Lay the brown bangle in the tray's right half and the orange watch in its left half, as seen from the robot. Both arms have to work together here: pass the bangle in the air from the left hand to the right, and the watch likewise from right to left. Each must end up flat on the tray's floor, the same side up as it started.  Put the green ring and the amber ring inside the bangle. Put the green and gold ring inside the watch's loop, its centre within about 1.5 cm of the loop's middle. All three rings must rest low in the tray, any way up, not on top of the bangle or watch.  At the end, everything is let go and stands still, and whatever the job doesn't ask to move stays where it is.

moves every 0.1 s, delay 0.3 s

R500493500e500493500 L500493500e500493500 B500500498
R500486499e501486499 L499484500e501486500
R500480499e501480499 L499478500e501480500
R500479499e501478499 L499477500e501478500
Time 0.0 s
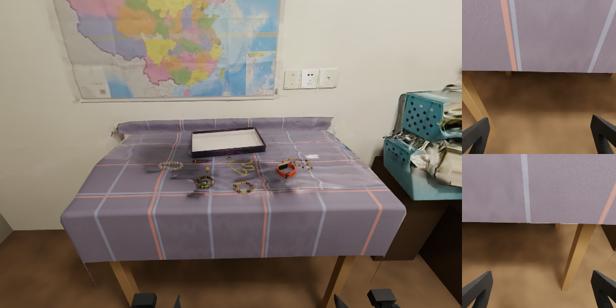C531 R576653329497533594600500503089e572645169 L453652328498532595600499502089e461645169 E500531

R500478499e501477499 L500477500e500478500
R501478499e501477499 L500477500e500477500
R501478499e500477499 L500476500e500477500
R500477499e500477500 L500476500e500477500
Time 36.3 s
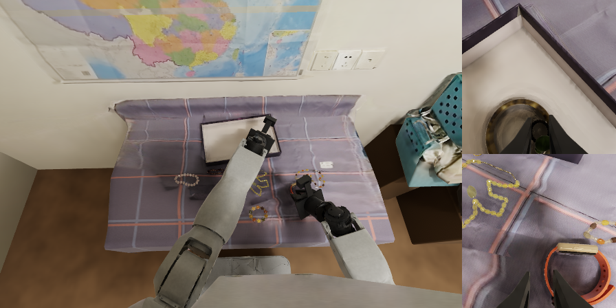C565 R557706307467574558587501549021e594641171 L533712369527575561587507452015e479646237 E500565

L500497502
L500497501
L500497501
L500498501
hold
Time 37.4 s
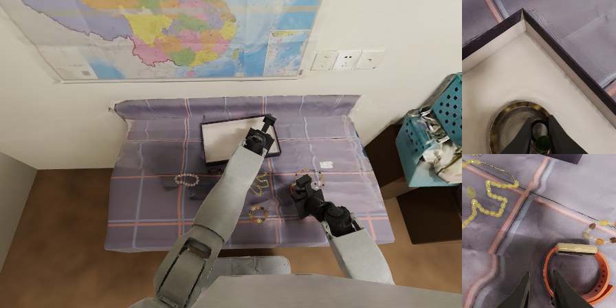C565 R557706307467574558587501549021e594641171 L533711370527574562588508452015e478646238 E500565

Le493499504
L498500501
hold
hold
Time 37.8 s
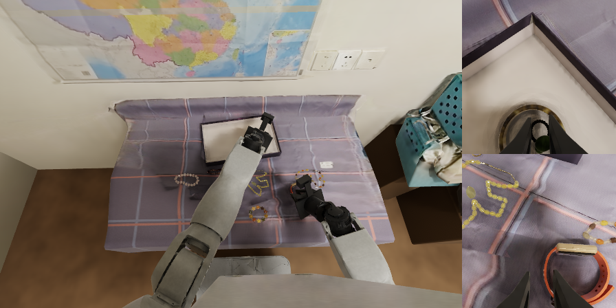C565 R557706307467574558587501549021e594641171 L531710371528574562588507453015e477646239 E500565

hold
hold
L502499499
L503499498
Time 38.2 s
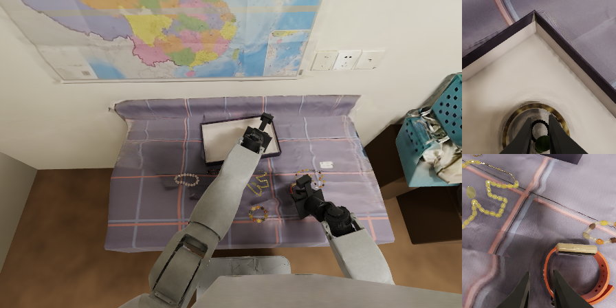C565 R557706307467574558587500549021e594641171 L531711371527574562588507453015e476646239 E500565

L504500498
L504499498
L504499499e496499503
L502499499e495499503
hold
L497499501
L497499501
hold
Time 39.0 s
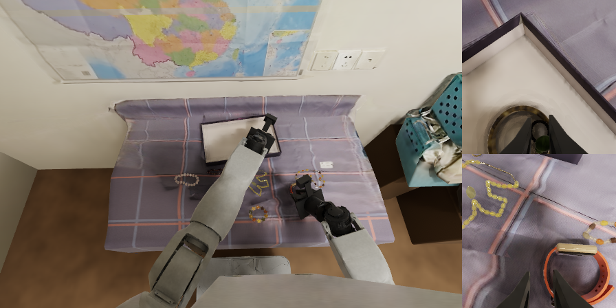C565 R557706307467574558587500549021e594641171 L534711370528574562587507452015e476646240 E500565

hold
hold
hold
L499499500
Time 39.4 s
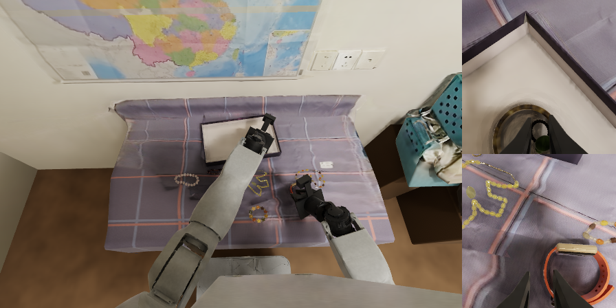C565 R557706307467574558587500549021e594641171 L532711370527574562588507452015e475646240 E500565

L498499501
L497499500
L498499500
hold
Le495499503
Le495499503
L498498501
